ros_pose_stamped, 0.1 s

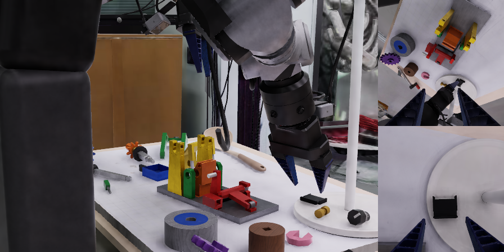R 430 -121 54, 44 14 -89, 26 -96 -2, 58. L 296 60 264, -9 -32 -94, 75 59 -28, 46. Camera -261 -909 385, 47 86 -21, 88 -48 0
right_pose: {position: {x: 0.4305, y: -0.1205, z: 0.0537}, orientation: {x: -0.963, y: -0.126, z: -0.236, w: 0.039}}
right_gripper: {position: 0.0576}
left_pose: {position: {x: 0.2957, y: 0.0605, z: 0.2643}, orientation: {x: 0.418, y: 0.892, z: -0.168, w: 0.027}}
left_gripper: {position: 0.0457}

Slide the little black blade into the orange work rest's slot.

right_pose: {position: {x: 0.4341, y: -0.1199, z: 0.0494}, orientation: {x: -0.960, y: -0.129, z: -0.247, w: 0.032}}
left_pose: {position: {x: 0.2959, y: 0.0606, z: 0.2642}, orientation: {x: 0.418, y: 0.892, z: -0.169, w: 0.027}}
left_gripper: {position: 0.0467}
